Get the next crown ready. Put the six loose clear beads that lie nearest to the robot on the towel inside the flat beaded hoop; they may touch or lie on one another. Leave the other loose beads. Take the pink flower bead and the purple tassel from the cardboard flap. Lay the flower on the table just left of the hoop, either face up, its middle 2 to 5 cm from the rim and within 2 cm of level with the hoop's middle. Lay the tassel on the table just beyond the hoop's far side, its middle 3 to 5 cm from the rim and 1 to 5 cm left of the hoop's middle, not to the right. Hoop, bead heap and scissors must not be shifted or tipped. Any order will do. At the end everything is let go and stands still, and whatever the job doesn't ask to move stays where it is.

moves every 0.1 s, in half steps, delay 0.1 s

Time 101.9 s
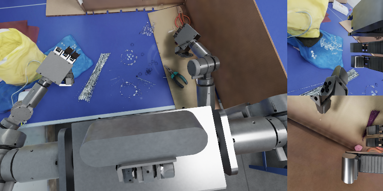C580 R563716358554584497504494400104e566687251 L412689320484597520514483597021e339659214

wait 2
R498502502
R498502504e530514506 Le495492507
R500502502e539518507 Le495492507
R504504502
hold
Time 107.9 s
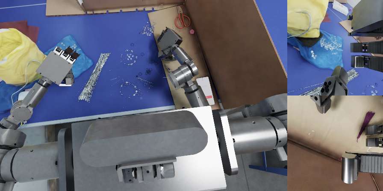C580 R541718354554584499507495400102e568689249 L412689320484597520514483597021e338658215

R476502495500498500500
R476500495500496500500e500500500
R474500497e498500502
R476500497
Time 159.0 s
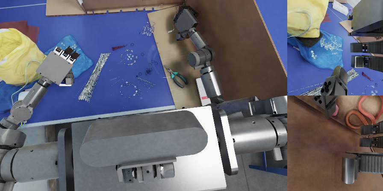C580 R567717393563568536520530407074e582690265 L412689320484597520514483597022e338658215

R502500504
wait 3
R500502500
hold
R500502500
R500504500
R500506500
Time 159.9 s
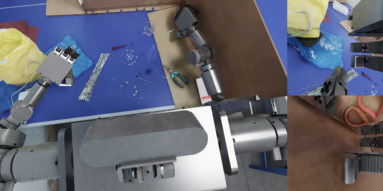C580 R567717395563568536520530407074e582689268 L412689320484597520514483597022e338658215

R500504500
R500504500
R500504500
R500504500
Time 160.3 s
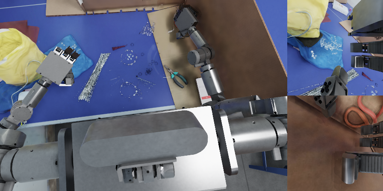C580 R567718395563568536520531407074e582689268 L412689320484597520514483597022e338658215

R500504500
R500506500
R500504500
R500500500
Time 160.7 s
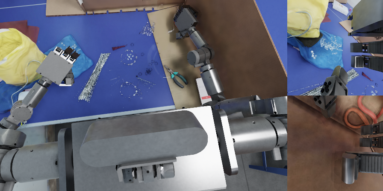C580 R567718395563568536520531407074e583689268 L412689320484597520514483597022e338658215

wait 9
R500502500
hold
R497502496
R495502491
R490502485
R486502480
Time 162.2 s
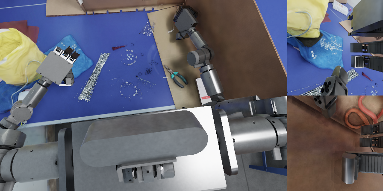C580 R567719394564568536520531407073e582690266 L412689320484597520514483597022e338658215

R486502478
R485502478
R486502482
R486504480
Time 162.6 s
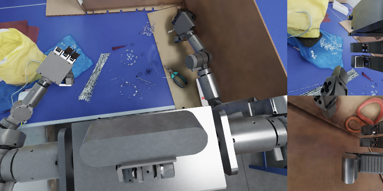C580 R564719390564568536520531407072e578690262 L412689320484597520514483597022e338658215

R485502478
R486502480
R486502480
R485504478
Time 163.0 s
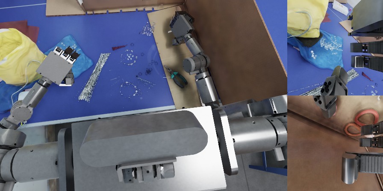C580 R561719385564568536520531407072e575690258 L412689320484597520514483597022e338658215

R486504480
R486502480
R485502478
R486504480
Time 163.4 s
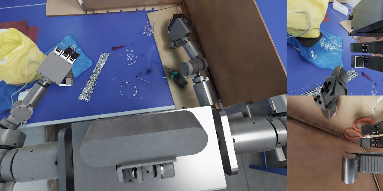C580 R558719380564568537520531407072e572689253 L412689320484597520514483597022e338658215

R486502480
R485502478
R486502480
R493502491
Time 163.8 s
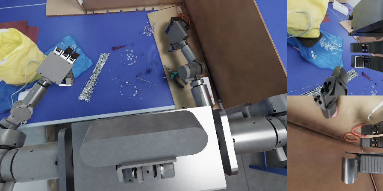C580 R554719376564568537521531407072e569688249 L412689320484597520514483597022e338658215

hold
R500486500
R500470500
R505478491495502511470e512506499
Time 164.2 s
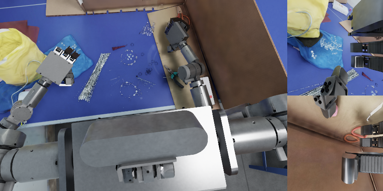C580 R555717376564568536520530407073e569688248 L412689320484597520514483597022e338658215

R510492483489504521469e523510497
R512496485490504517508
R510500485490504517500
R508500485492504517500
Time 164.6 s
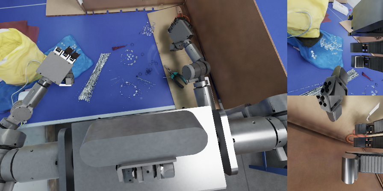C580 R556715373555578529514526404041e571689248 L412689320484597520514483597022e338658215

R508500487492502517500e520508498
R507500491494502513500e524510501
R507500491495502509500
R507502491495502511500
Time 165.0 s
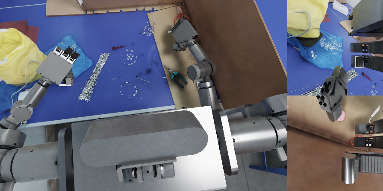C580 R558715370546586523508522403041e573690247 L412689320484597520514483597022e338658215

R507502491495502511500
R505502493495502509500
R505502493495502509500
R503502492495500509500
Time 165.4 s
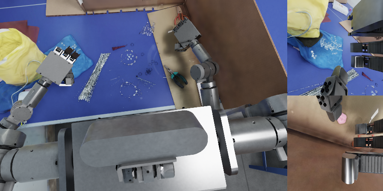C580 R559715368539590519505518402041e575691247 L412689320484597520514483597022e338658215

R502502496
R502502498498502504500
R502502496497502506500
R503502494497500506500e518506498
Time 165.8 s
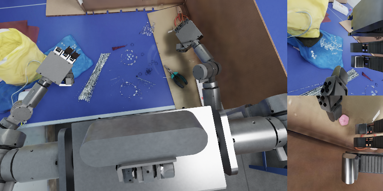C580 R560716367534592516504516401041e576691247 L412689320484597520514483597022e338658215

R502502496497500506500e518506498
R502502496
R502502496498502504500
R502502496497502506500
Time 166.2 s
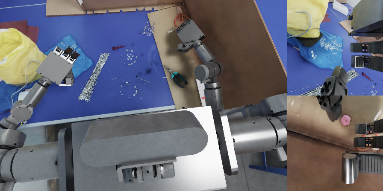C580 R561716366531594514503514401041e578692247 L412689320484597520514483597022e338658215

R502502496
R502502496498500504500
R500502496497500506500
R500502498497502506500
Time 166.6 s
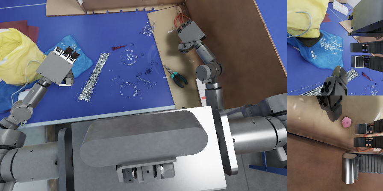C580 R561717365527595512502512401041e578692246 L412689320484597520514483597022e338658215

R502502498
R502502496498500504500
hold
hold
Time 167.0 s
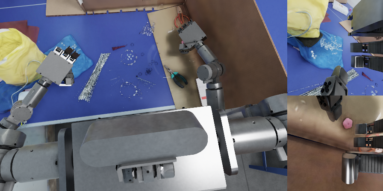C580 R561717364525596510501510401041e579692246 L412689320484597520514483597022e338658215

hold
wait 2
R499512512e507502507
R496538534e517504524
R498542536e517502526
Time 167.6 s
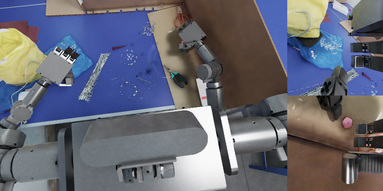C580 R561720366525596510501510401041e580692248 L412689320484597520514483597022e338658215

R500520516e509502511
R500504504
hold
hold
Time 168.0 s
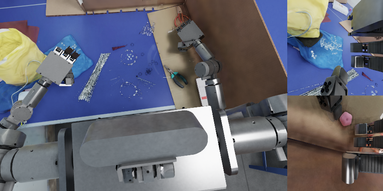C580 R561724370525596510501510401042e582693251 L412689320484597520514483597022e338658215

hold
R500502498502500502494
R500502498502502502494
R500504498
R500504500
R500504500
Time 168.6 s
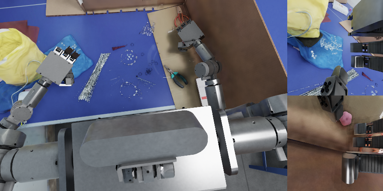C580 R561724370524596511500511401035e582693250 L412689320484597520514483597022e338658215

R500504500
R500504500
hold
R500504500
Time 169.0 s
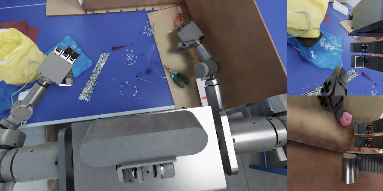C580 R561725370524596511500511401035e582693250 L412689320484597520514483597022e338658215

R500506500
R500504500
R500504498
R500504498
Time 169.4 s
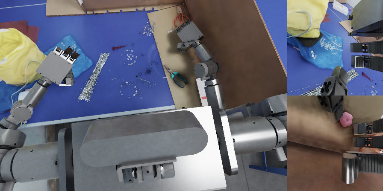C580 R561725370524596511500511401035e582693250 L412689320484597520514483597022e338658215

R500504500
R500504500
R502504500
R500500500
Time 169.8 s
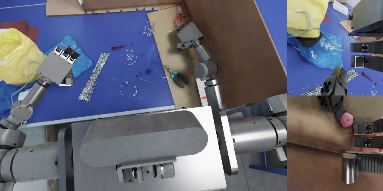C580 R560726370524597511500511401035e582693250 L412689320484597520514483597022e338658215

R500500500
hold
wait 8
R500504500
R500506500
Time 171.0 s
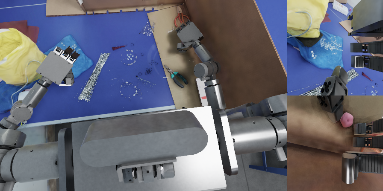C580 R560726370523597511500512401035e583693250 L412689320484597520514483597022e338658215

R502506500500498498500
R502504498
hold
hold
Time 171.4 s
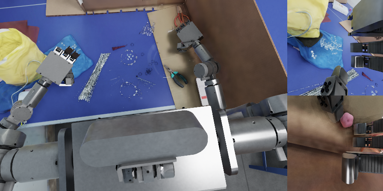C580 R560726371524596512500512401034e583693250 L412689320484597520514483597022e338658215

hold
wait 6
R500504498498500500491
R500506498498500500491
R500508496500500500492
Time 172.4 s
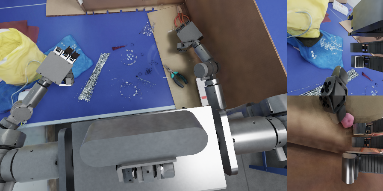C580 R560726370524596511500512401026e583693251 L412689320484597520514483597022e338658215

R502504498500500502492
hold
hold
hold
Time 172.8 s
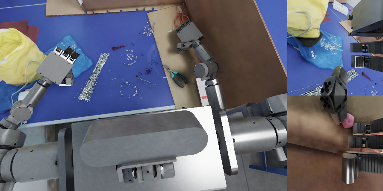C580 R560727370523597511500512401019e584693250 L412689320484597520514483597022e338658215

R500504498
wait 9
R500490498
R500480498500502498500
R500450498
R500422498
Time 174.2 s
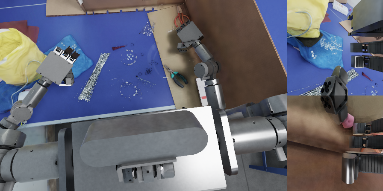C580 R562723369525596510499510401018e581692251 L412689320484597520514483597022e338658215

R500452500
R500490500
hold
hold
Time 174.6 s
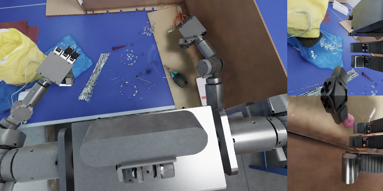C580 R561715370525596511500511401018e578691252 L412689320484597520514483597022e338658215

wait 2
R488502503500496500500e502500504
R451508504500490502500e495498511
R405514505498482504500e484494516
R363516502499472506500e475490525
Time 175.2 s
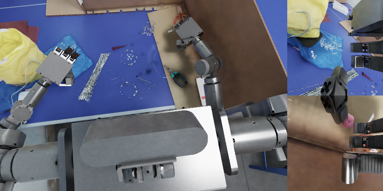C580 R554718370524597511505510401018e577691253 L412689320484597520514483597022e338658215

R332514494499466506500e470486529
R309512483499462508500e466482534
R298506470501460506500e461478536
R298502452502460504500e461476536
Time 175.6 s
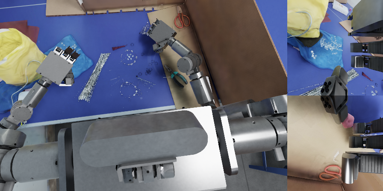C580 R516721367516597516531510405018e570688260 L412689320484597520514483597022e338658215

R310500441504460502500e461474536
R329500433502462500500e464472534
R353500430502466498500e466472530
R381500435504472498500e469474524
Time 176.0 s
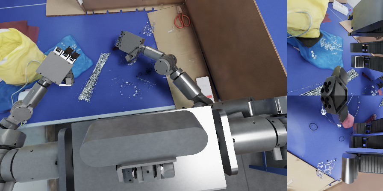C580 R476722354510597522557512419018e562682267 L412689320484597520514483597022e338658215

R408502443504478498500e476478519
R437502456502484496500e482482514
R467502476502490498500e489488509
R489500493e496496503
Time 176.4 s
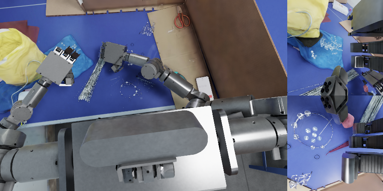C580 R458722343508596526570513430018e557678271 L412689320484597520514483597022e338658215

hold
hold
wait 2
R504512500
R506522503
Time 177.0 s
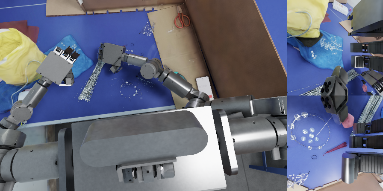C580 R457722342507596527570514430018e557677271 L412689320484597520514483597022e338658215

R506526503
R504516500498500498500
R502510500
R500510500e517504522
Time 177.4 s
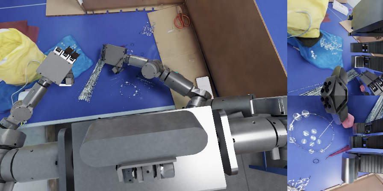C580 R459726343508596526570513430018e560678274 L412689320484597520514483597022e338658215

R500506500e518504518
R503502504
R500500500500500500521
R500500500500500500521
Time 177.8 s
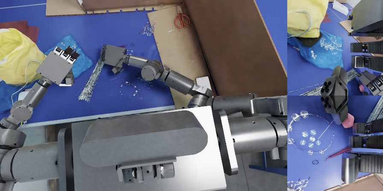C580 R459727342509596526571513430024e561678276 L412689320484597520514483597022e338658215

R500500500500500500508
hold
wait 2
R500490500
R500480500
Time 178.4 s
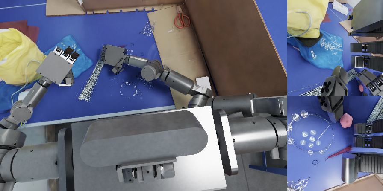C580 R459727343509596526571513430035e561678276 L412689320484597520514483597022e338658215

R508458499500496500500
R519438496500492500500
R524458499
R526486501500502500500e524516499
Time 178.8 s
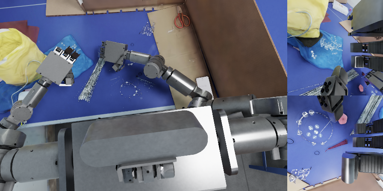C580 R461717343507596527573513432035e561680273 L412689320484597520514483597022e338658215

R526494503500504500500e524516499
R528492505502504498500
R526490501
R526492503500504500500
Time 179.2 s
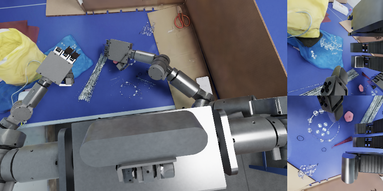C580 R467714343508596526571513431035e565683271 L412689320484597520514483597022e338658215

R526492503
R518494500500504500500e520510502
R520496500e520510498
R526496505502504498500
